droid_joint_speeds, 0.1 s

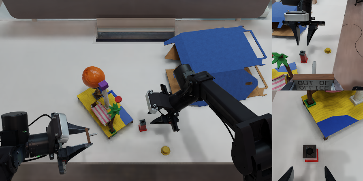R joints 20 125 100 -54 -43 -78, 388 -40 77, -13 69 -72, 98 19 0, 40. L joints 2 65 41 -24 67 49, 261 154 205, 29 -91 -30, -95 -30 -3, 43. Camera -3 10 867, 53 1 -85, 1 -100 -1

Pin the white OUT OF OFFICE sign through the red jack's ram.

[0.12, 0.05, -0.14, 0.33, 0.04, 0.17, 0.55, 0.00, 0.00, 0.00, 0.00, 0.00, 0.00, 1.00]
